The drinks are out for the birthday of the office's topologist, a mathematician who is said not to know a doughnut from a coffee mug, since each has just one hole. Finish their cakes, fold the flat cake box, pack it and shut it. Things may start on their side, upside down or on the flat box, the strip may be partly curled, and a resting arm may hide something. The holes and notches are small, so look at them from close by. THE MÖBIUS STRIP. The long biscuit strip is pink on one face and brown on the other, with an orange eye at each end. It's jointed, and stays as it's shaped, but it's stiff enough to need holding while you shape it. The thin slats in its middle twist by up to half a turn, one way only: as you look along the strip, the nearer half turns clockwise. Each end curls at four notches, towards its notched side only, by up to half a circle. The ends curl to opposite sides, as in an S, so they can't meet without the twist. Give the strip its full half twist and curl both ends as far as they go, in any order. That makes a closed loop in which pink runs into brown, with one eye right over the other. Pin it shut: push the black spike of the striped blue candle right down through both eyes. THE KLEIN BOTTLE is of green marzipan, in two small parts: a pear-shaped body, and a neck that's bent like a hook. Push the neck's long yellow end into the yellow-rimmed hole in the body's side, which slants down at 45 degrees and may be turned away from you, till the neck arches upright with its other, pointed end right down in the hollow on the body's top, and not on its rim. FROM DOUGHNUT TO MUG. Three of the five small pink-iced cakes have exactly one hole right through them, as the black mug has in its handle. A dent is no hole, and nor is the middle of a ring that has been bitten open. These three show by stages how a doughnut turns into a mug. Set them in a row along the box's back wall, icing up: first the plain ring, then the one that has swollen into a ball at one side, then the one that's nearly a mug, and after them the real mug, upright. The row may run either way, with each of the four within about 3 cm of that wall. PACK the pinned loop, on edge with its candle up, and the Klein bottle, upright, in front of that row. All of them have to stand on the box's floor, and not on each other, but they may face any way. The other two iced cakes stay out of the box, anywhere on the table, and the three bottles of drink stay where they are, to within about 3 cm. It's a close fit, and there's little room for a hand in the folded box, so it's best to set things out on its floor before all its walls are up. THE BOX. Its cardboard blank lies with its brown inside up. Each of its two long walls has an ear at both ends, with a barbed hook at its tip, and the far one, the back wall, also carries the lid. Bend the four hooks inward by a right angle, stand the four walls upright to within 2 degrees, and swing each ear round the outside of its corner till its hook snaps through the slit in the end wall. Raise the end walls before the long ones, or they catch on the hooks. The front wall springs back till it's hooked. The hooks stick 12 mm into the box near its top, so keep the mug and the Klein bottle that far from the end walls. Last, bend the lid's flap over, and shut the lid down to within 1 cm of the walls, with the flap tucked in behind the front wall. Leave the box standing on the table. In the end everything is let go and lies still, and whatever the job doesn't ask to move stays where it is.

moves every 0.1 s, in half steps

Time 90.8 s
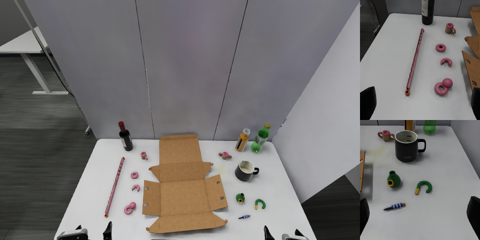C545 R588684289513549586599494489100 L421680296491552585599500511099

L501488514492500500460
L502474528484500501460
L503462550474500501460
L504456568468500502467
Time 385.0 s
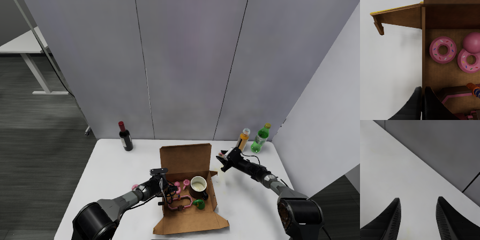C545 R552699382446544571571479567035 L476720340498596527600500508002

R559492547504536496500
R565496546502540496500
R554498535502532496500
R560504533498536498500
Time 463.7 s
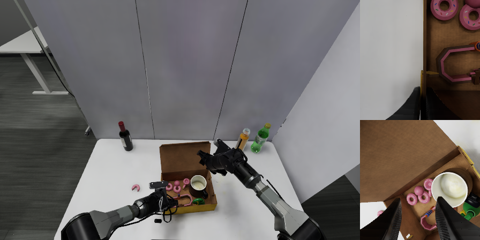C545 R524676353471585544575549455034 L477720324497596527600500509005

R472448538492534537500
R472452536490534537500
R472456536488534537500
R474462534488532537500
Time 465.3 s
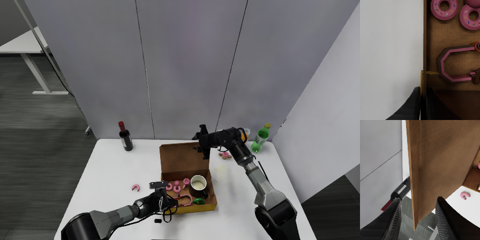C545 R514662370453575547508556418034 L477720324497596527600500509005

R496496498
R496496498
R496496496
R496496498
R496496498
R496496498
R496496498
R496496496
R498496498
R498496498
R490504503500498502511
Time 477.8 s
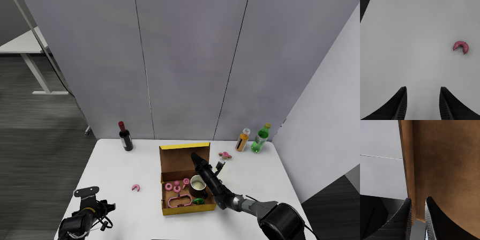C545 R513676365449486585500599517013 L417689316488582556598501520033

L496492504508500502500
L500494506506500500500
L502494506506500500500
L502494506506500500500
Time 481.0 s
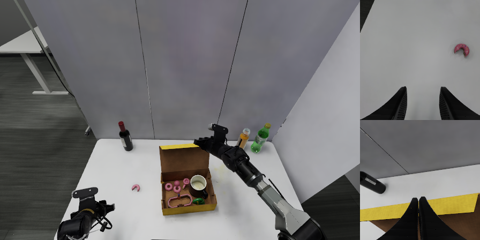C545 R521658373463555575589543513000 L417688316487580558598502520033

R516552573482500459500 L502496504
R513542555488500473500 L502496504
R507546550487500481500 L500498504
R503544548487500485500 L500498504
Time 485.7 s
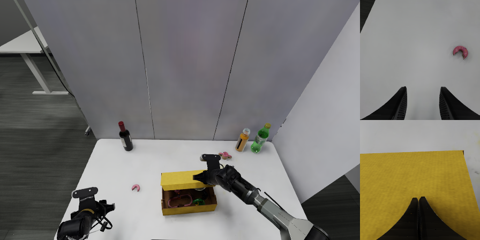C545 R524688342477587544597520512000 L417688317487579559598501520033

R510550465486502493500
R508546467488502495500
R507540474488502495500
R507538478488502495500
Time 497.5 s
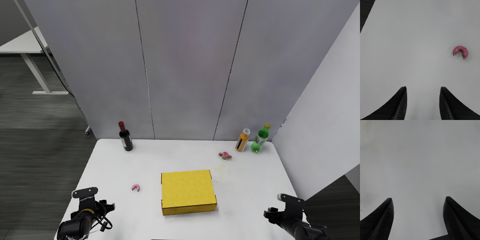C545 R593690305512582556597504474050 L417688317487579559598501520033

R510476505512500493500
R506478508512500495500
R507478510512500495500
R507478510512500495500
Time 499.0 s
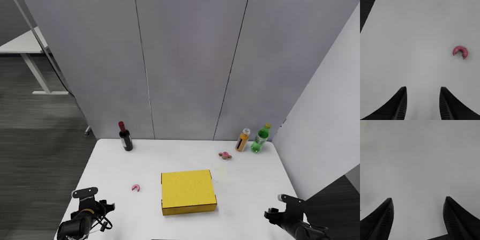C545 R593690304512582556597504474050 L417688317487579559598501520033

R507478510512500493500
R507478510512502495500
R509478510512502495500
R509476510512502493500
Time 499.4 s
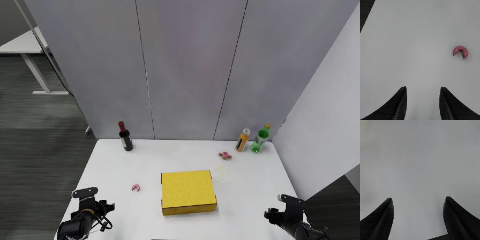C545 R593690304511582556597504474050 L417688317487579559598501520033

R509476510512500493500
R509478510512500493500
R507476510512500495500
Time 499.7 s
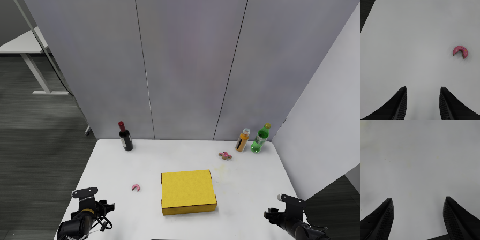C545 R593690305512582556596504474050 L417688317487579559598501520033

done
